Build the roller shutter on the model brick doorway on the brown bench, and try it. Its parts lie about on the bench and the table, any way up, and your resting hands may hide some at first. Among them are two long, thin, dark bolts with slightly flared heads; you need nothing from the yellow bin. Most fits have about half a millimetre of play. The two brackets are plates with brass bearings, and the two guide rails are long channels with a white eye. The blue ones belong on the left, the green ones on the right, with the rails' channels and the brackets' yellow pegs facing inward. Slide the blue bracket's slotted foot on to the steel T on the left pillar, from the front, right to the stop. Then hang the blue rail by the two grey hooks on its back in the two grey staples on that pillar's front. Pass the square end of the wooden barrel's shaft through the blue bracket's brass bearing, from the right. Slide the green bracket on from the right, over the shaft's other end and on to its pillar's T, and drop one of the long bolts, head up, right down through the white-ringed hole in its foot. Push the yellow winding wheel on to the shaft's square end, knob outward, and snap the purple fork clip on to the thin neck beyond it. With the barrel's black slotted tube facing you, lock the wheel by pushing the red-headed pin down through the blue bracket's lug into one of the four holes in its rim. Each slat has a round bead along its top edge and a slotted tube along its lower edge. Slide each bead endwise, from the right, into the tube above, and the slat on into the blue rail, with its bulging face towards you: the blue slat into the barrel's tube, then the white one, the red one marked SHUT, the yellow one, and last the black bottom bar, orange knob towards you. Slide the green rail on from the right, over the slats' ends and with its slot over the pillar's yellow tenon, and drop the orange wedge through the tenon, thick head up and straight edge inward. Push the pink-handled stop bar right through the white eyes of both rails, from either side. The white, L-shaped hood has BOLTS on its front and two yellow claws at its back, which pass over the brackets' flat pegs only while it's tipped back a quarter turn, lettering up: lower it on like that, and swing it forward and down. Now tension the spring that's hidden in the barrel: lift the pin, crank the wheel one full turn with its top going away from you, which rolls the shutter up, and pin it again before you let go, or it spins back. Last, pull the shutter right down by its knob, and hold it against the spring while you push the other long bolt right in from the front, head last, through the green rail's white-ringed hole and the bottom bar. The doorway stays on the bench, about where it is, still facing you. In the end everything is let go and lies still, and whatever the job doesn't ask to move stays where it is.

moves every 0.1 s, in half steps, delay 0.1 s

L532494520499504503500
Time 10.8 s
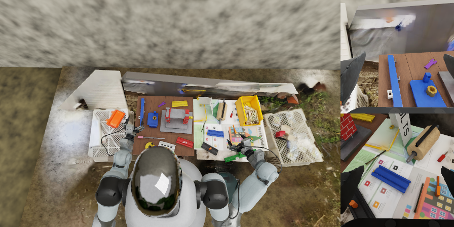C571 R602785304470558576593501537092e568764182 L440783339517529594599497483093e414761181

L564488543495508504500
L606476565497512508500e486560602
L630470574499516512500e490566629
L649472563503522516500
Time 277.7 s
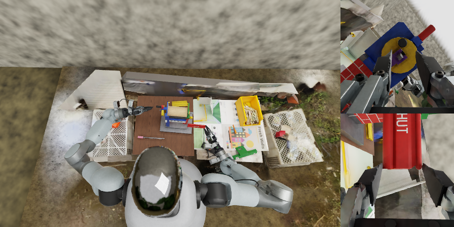C571 R563803326459503591504400506050e625724217 L469773351598484509493423436029e374744265

R491496524517500494490
R482492517512500497490
R486494513508502498490e486526493
R494496507
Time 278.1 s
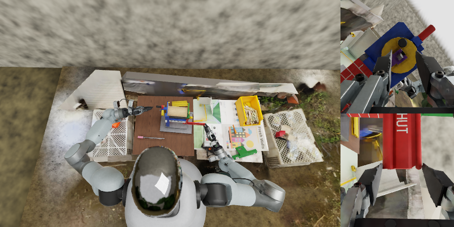C571 R562802329458494591501400494050e622732216 L469773351598484509493423436029e374744265

R501498506
R503498505
R503498505
R503498505
R503498505
R502498504
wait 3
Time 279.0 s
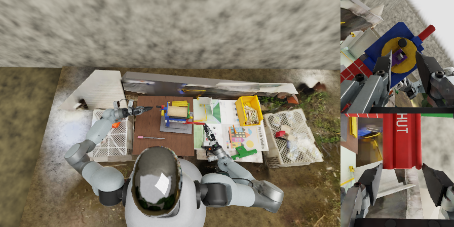C571 R562802330459492591501400492050e621734215 L469773351598484509493423436029e374744265

hold
R491500500503498501490
R485500501
R489500501
R490500498
R486500498
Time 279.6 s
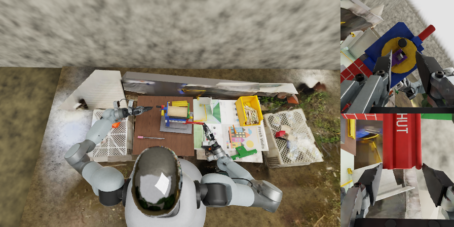C571 R560802331459491591501400490050e620735215 L469773351598484509493423436029e374744265

R488500497
R490500498
R488500499
R488500499
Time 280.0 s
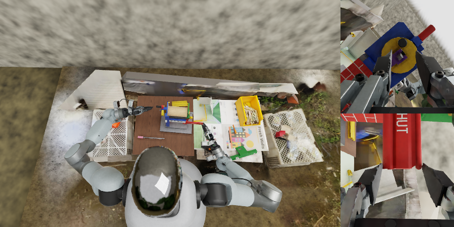C571 R559802331459491591501400491050e620736215 L469773351598484509493423436029e374744265

R488500499
R488500499
R488500499
R493500499
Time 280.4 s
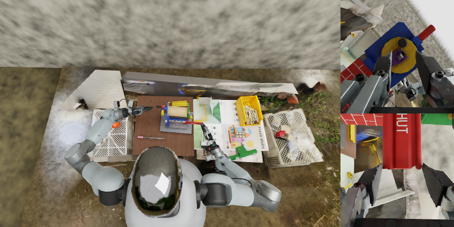C571 R557802331459491591501400491050e619737215 L469773351598484509493423436029e374744265

R496500497
hold
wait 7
R477500502496500500490
R453500504494500501490
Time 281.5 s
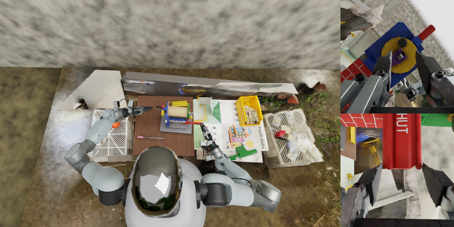C571 R556802331458491590501400491050e619737215 L469773351598484509493423436029e374744265

R437498503492498502490
R437500503492498502490
R438498505492500502490
R442498503492500502490
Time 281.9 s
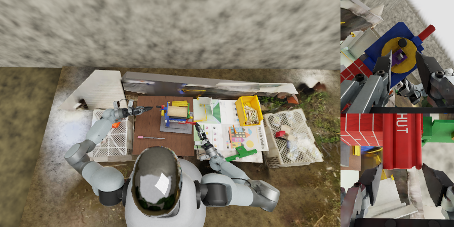C571 R545802331458497591501400497050e618739215 L469773351598484509493423436029e374744265

R461498501
R470498501496500502490
R470500503
R468500502496498502490
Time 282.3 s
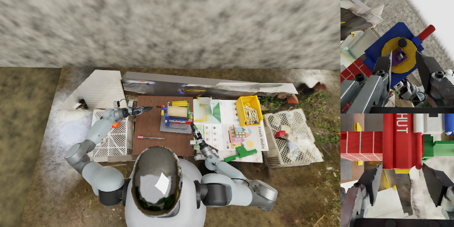C571 R538802332459500591501400500050e617741215 L469773351598484509493423436029e374744265

R475500503
R484500503e491510491
R483500501e490512489
R487500501
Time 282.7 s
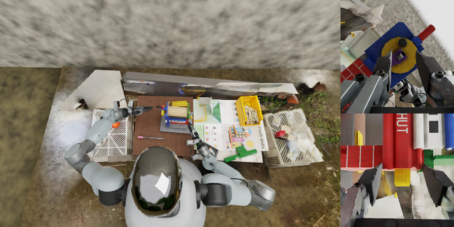C571 R533802332458501591502400502050e615743215 L469773351598484509493423436029e374744265

R489500501497500499490
R490500502
R489500501
R487500501
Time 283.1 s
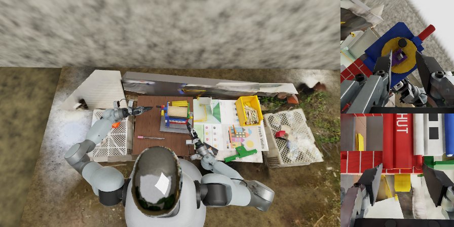C571 R531802332458502591501400503050e615744215 L469773351598484509493423436029e374744265

R489500501
R495500503
R498502501
hold
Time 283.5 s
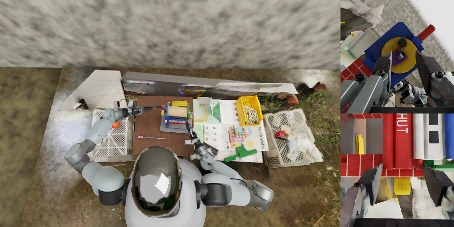C571 R530802332458502591501400503050e614745215 L469773351598484509493423436029e374744265

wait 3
R499500503500500500514
R501500502500500500507
hold
hold
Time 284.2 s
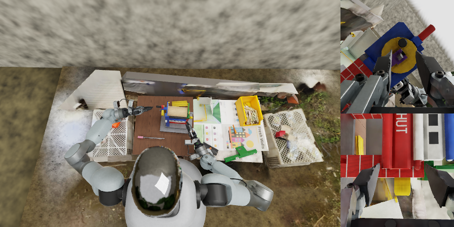C571 R529802332458502591502400503057e614745215 L469773351598484509493423436029e374744265

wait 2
R517500499
R534500497
R529520502
R511536506
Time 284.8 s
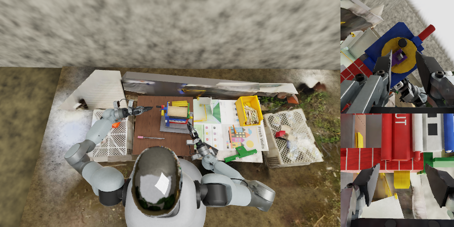C571 R533802332458502591502400503057e615743215 L469773351598484509493423436029e374744265

R503536505
R502524504
R493512503
R484504503
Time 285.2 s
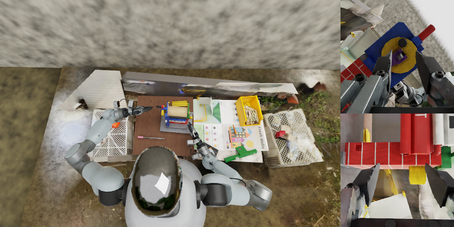C571 R534808333458502591501400503057e613746215 L469773351598484509493423436029e374744265

R483500501
R491500500
R492498502
R488498503
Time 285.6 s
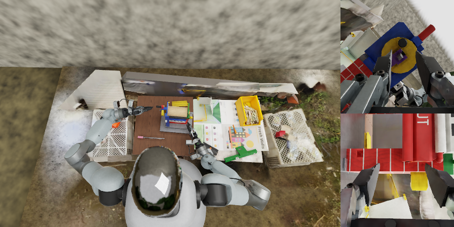C571 R531809333458502591501400503057e612748215 L469773351598484509493423436029e374744265

R486498502
R487498501
R489498501
R492498502e492508493
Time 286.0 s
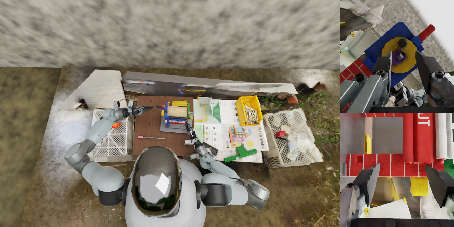C571 R529809334458502591501400503057e611749215 L469773351598484509493423436029e374744265

R496498500e494506492
hold
hold
hold
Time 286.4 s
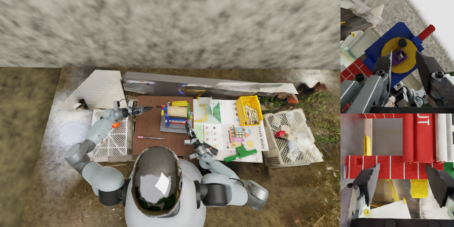C571 R529808334458502591501400503057e611749214 L469773351598484509493423436029e374744265

R543490482
R586484466
R567492478
R519498493
hold
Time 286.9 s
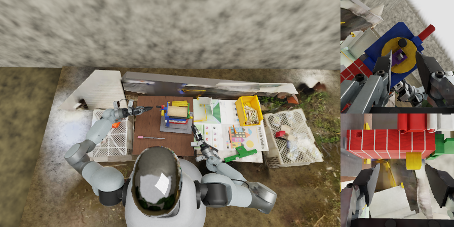C571 R540807330458502591501400503057e616742213 L469773351598484509493423436029e374744265

hold
hold
L503516507506502508540
L507532514511504519540
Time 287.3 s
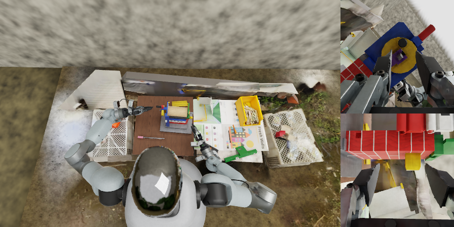C571 R540806330458502591501400503057e616742213 L469774351599485508494424436033e374743266

L515546528516508530534
L520556537520510537516
L529554544521512536506
L532554545521512536500
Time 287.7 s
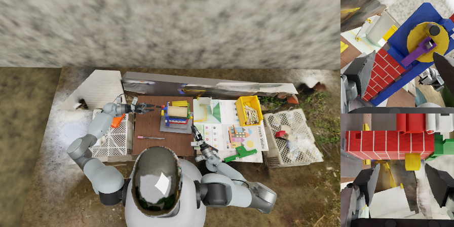C571 R539806330458502591501400503057e616742213 L473784357600507501506432427071e378742274

L535552547523512535500
L536548549523514535500
L538546548521514536500
L538546548521514536500
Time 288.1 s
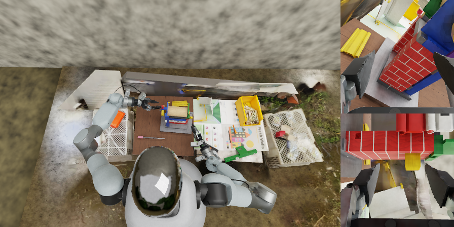C571 R539806330458502591501400503057e616742213 L480795366594534494514448416072e386739286

L539548546521514536500
L543548544521514536500
L546548538521516536500
L548550533521516536500
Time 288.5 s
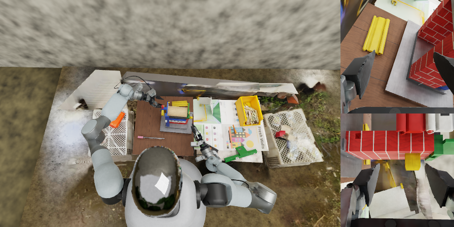C571 R539806330458502591501400503057e616742213 L489805375581559492516466407072e397734298

L549550530521516536500
L548548528521516536500
L543542526520514533500
L537536522518512529500
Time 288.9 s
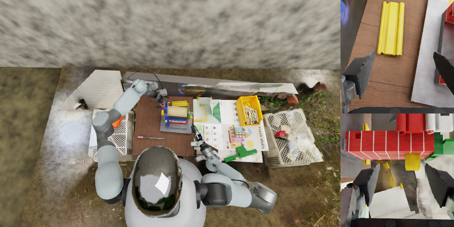C571 R539806330458502591501400503057e616742213 L500815381562578495511485402072e410730307

L524528518512510521500
L519518511509508514500
L502510510506502508500
L498504505
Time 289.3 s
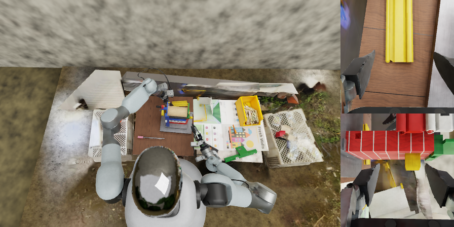C571 R539806330458502591501400503057e616742213 L505820383550586498506494400072e419729311

hold
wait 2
L512522501
L521538501
L524546495
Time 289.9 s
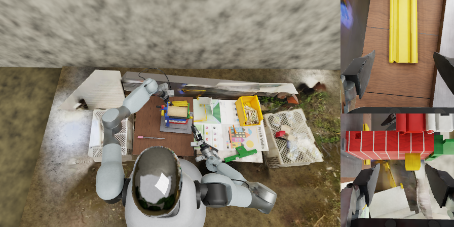C571 R539806330458502591501400503057e616742213 L507822384550587499506496400072e422729311

L514540498
L508530503
L504518500
L504516500498498501500
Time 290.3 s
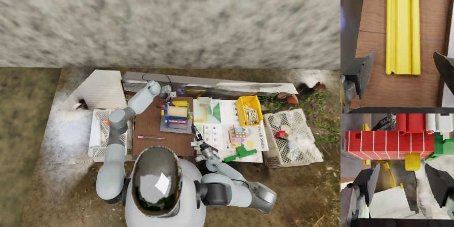C571 R539806330458502591501400503057e616742213 L511828384550587499506495400072e428732311

L506516499
L509518496
L505518497
L504518498
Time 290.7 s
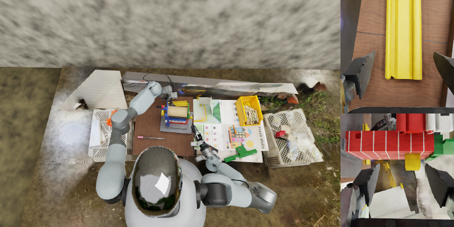C571 R539806330458502591501400503057e616742213 L512830384550587499507495400072e431733311

L505516497
L505512497
L504508498500500500465
L500504500500500500465
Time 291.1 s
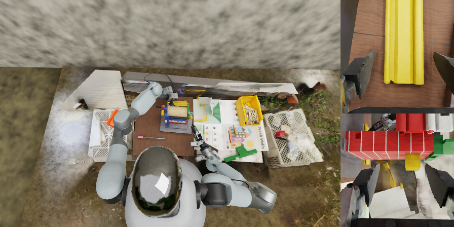C571 R539806330458502591501400503057e616742213 L513833384550587499507495400068e434734310

L499504498500500500472
L499504498500500500488
L499504498500500500488
L499504498500500500488
